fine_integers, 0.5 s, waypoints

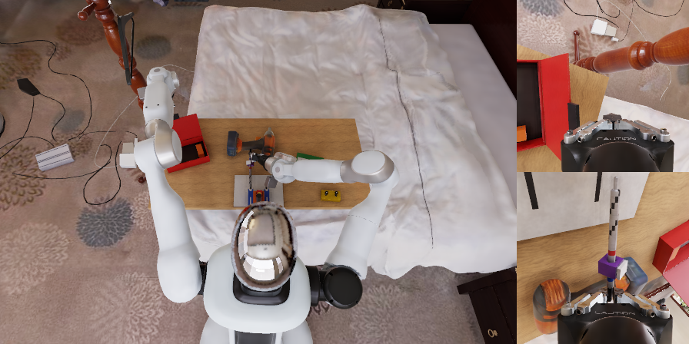R 621 75 210, 64 50 -59, -18 84 52, 10. L 772 442 346, 46 19 -87, 80 33 49, 0. Camera -168 6 1376, 51 2 -86, 5 -100 1
62091,7479,20958,259,23035,7387,993,77164,44151,34597,15497,23208,6100,0

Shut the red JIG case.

60838,7052,20458,483,22777,8850,0,77175,44126,34616,15490,23210,6094,0
